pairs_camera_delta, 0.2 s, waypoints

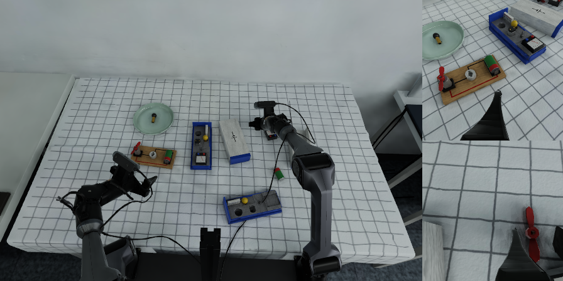R 226 -75 1142, -5 -5 100, 100 -5 5, 40. L -216 107 838, 43 -20 88, 82 49 -30, 69. Camera 928, 1 -56 -83

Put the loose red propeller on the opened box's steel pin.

R: position x=+0 y=-4 z=+6 rotation rx=+0.3 ry=+0.0 rz=+0.1 grip=-2 | L: position x=+0 y=+0 z=+0 grip=+1
